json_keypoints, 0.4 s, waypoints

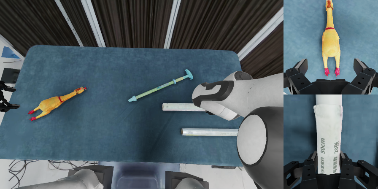R 427 -353 39, 0 1 -100, -100 -6 0, 36. L 348 577 202, 19 -29 -94, -83 -55 0, 85. Camera 144 -19 844, 38 4 -92, 8 -100 -1
{"right": {"points": [427.3, -354.0, 158.7, 454.9, -351.2, 38.7, 398.8, -354.4, 38.8]}, "left": {"points": [325.8, 611.5, 314.9, 304.5, 548.2, 202.2, 391.9, 605.9, 202.0]}}

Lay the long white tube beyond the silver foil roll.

{"right": {"points": [433.6, -358.3, 146.9, 443.8, -357.8, 26.9, 423.5, -359.0, 26.9]}, "left": {"points": [325.7, 611.5, 315.1, 304.2, 548.2, 202.4, 391.9, 605.9, 202.2]}}
